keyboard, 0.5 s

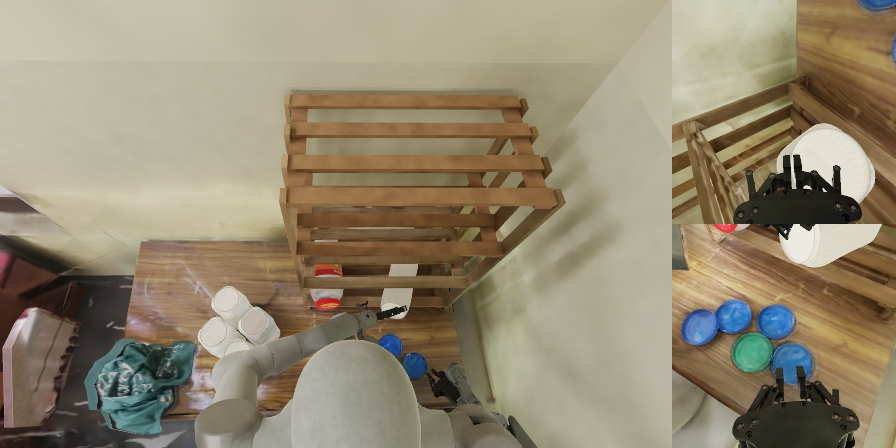R 332 1242 122, -43 67 61, 82 0 58, 15. L 239 1215 330, 81 48 34, -51 86 0, 3. Camera 1412, 1 87 49, 100 -1 0

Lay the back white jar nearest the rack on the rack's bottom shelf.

L> d13 f33 w6 i7 e3 j1 x3
